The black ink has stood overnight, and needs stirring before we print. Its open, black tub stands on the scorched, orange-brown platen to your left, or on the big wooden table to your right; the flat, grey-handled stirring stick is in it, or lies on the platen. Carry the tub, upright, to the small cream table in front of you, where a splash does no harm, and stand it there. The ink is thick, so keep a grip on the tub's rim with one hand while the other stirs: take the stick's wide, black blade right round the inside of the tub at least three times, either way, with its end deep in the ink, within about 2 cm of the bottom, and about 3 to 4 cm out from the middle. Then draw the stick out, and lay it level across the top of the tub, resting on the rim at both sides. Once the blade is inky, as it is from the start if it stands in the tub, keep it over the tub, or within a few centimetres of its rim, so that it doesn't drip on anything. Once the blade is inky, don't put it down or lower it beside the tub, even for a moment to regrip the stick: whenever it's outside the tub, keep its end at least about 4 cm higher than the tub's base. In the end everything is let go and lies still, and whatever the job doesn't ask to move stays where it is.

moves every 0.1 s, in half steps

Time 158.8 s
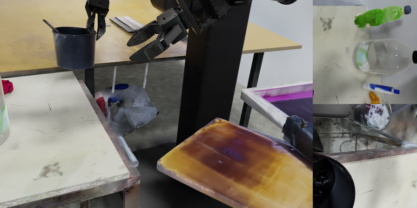C528 R444601552506574433409476466008e502542655 L478575446419557488485499599095e598529502

R477504363498466503493 Le520458470
R471504364497468505493 L484512511510502503500
R468502362497468505493 L459516522519504511500
R469502377498472503493 L426526538534508520487
R469498388497476505493 L406532549545510527487e462560435
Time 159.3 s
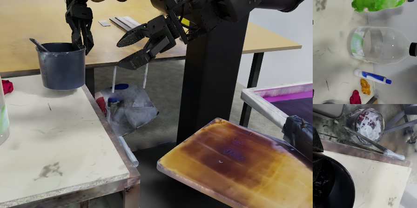C528 R440604521524574437422476443008e473561635 L468579453413550502491480598091e595533494

R476498423499484506493 L397534548546510528479e448568439
R485496451498490503493 L399538549545510527485
R493510480504494498493 L397536548546508528482
R498524492506498494493 L399538549547508526488
R499526497509500489493 L401540546546508525483
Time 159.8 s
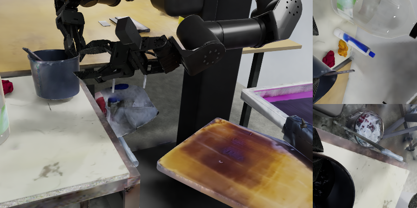C528 R438607513529574440425479437008e465564624 L443588467406521528511442581065e577553486

R499522497514500485493 L400540543547508526487
R498516496514500485493 L420534529537504520487
R498512496514500485493 L441528516528500512492
R500516500514500485493 L472518500514498504495
R500512500512500488494 L494512490504496500500
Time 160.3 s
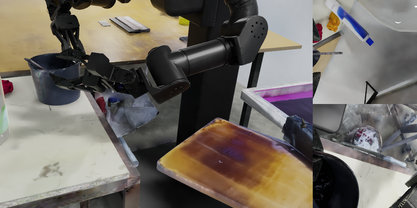C528 R438610513539576448424495435007e460564617 L427593476407500537525427563050e560564486

R502510501507500492494 L505508484
R502508501e488496500 L506512485500494496500e514490485
R502508504e491496504 L506510485500494496500e514490485
R503508507 L510512487500496496500
R503510507 L505508491
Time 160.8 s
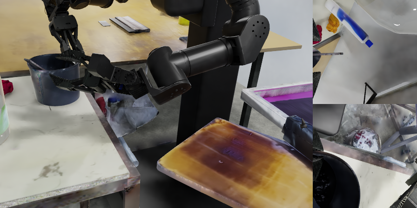C528 R437610512540576449424497435007e458564616 L428594475407500536524426563050e560563484

R503510507 L502506492
R504508505 L501504494
R504506505 L501502498
R502506504
R502504504
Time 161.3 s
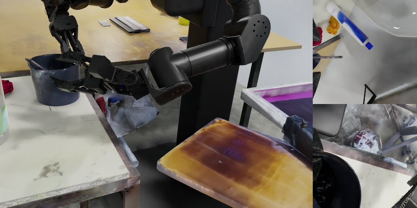C528 R437611512541576449424498435007e458564616 L428594474406501535523426563050e560563484

R502504501
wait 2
L477500512501502503491
L452500522502506504491
L426496535502506504484
L412494538503506502488
L427492533503504502490
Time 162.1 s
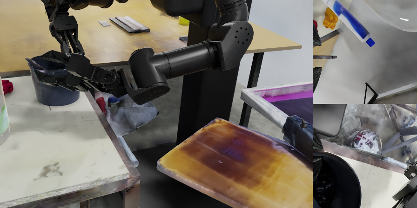C528 R437611513541576449424498435007e458564616 L414595480408499538526425561034e550567483

L447492522499500502494
L474496512500500500467e485500486
L490496506502500501469e497496482
L500504500498502499479
hold
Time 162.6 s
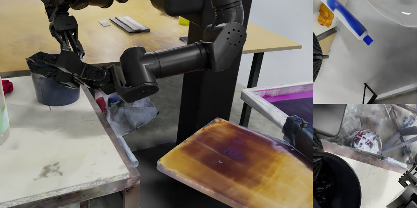C528 R438611513541576449424498435007e458564616 L409594482408499538527426561005e546567481

hold
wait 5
L508484507491498504496
L513468513482498508496
L523448523470496512496
L531434530461494514496
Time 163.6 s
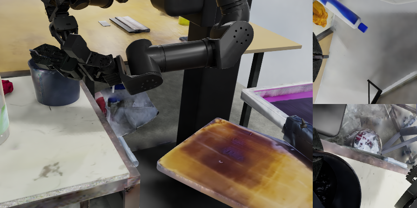C528 R438611513541576449424498435007e458564616 L411589485407500537529436571005e551566482

L538438541459496515496
L539448544458496517496e562476505
L539458549459496515496
L539464556459496515496
L539470556460496516496
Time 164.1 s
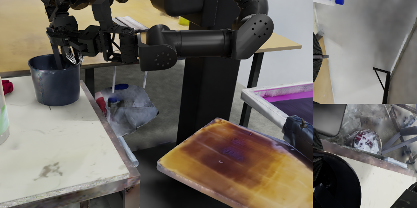C528 R438611513541576449424498435007e458564616 L421576498405501532531477592005e566561485

L538478557460496516496
L531488546470496512496
L522492537479498508496
L511494516490498506496
L504492505
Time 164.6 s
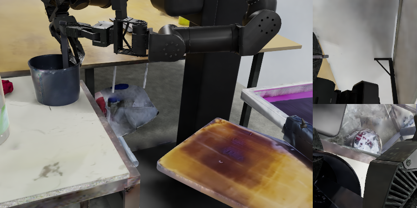C528 R438611513541576449424498435007e458564616 L426575507405500530530499595005e573557489

L500496496
L500496496
L500494496
L499494497
L499494497
L499496497
L499498497
